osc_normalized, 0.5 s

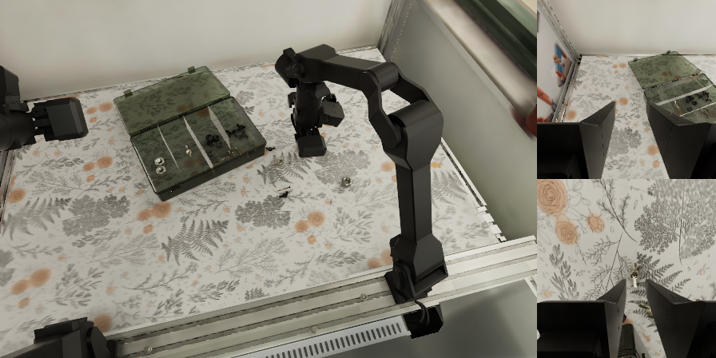R 386 -198 43, -1 0 -100, -99 12 1, 22. L 352 300 282, 74 -1 -67, -2 -100 -1, 35. Camera -119 7 716, 52 -12 -84, -23 -97 0

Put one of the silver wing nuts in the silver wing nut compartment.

[-0.002, 0.011, -0.061, -0.002, -0.003, 0.001, 0.48, 0.000, 0.000, 0.000, 0.000, 0.000, 0.000, 0.18]
